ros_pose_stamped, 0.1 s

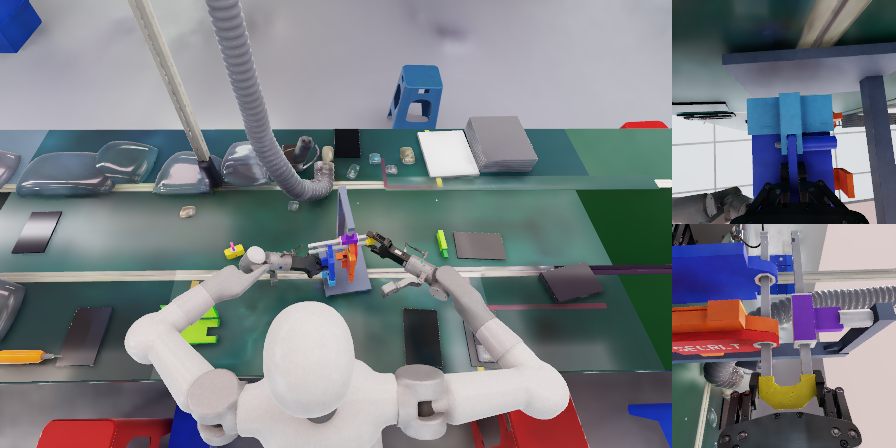R 476 -165 268, 59 80 1, -1 0 100, 54. L 457 -13 132, 13 -86 -50, 99 15 2, 8. Camera -97 -16 1244, 55 -3 -84, -4 -100 2
right_pose: {position: {x: 0.4764, y: -0.1654, z: 0.2677}, orientation: {x: 0.217, y: 0.671, z: 0.673, w: 0.225}}
right_gripper: {position: 0.0539}
left_pose: {position: {x: 0.4574, y: -0.0134, z: 0.1322}, orientation: {x: 0.569, y: 0.652, z: -0.322, w: 0.384}}
left_gripper: {position: 0.0080}

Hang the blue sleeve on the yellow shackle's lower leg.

right_pose: {position: {x: 0.4763, y: -0.1654, z: 0.2678}, orientation: {x: 0.217, y: 0.671, z: 0.673, w: 0.225}}
right_gripper: {position: 0.0127}
left_pose: {position: {x: 0.4585, y: -0.0195, z: 0.1321}, orientation: {x: 0.569, y: 0.653, z: -0.321, w: 0.383}}
left_gripper: {position: 0.0000}
